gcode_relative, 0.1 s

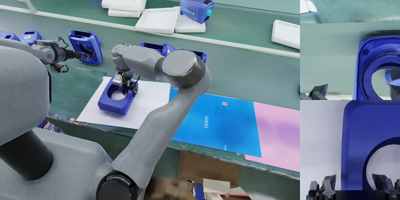R 468 -50 70, 0 -1 -100, 6 100 -1, 56. L 643 274 148, 75 -15 -64, 12 99 -9, 87. Camera -21 -282 860, 52 12 -84, 24 -97 1

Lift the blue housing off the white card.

T1 G91 G1 X-0.1 Y-0.7 Z-1.2 A0.0 B0.0 C0.0 S16.4
T2 G91 G1 X0.0 Y0.0 Z0.0 A0.0 B0.0 C0.0 S87.6
